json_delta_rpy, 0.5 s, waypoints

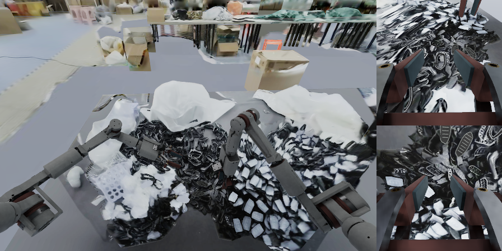R 528 -145 115, 0 1 -100, 98 21 0, 37. L 639 43 110, -7 -87 -49, -100 8 0, 49. Base. Camera 113 0 785, 76 0 -65, 1 -100 1

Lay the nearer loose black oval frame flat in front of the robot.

{"right": {"rotation": {"roll": 0.0, "pitch": 0.0, "yaw": -0.1}, "grip": 0.46}, "left": {"position": {"x": -4.7, "y": -35.2, "z": -48.4}, "rotation": {"roll": -0.5, "pitch": 0.4, "yaw": 0.5}, "grip": 0.62}}
